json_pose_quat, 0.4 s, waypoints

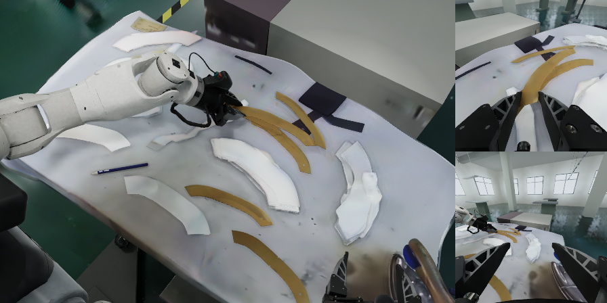R 359 -409 234, 90 36 -25, 37 -93 -2, 82. L 628 31 34, 54 -49 -69, -68 -73 0, 30. Camera 43 -345 945, 43 31 -85, 58 -82 0
{"right": {"position": [0.359, -0.409, 0.234], "rotation": [0.121, -0.778, -0.143, -0.600], "gripper": 0.082}, "left": {"position": [0.628, 0.031, 0.034], "rotation": [0.143, 0.855, -0.335, 0.370], "gripper": 0.030}}

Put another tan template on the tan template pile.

{"left": {"position": [0.627, 0.028, 0.054], "rotation": [0.146, 0.850, -0.335, 0.380], "gripper": 0.014}}
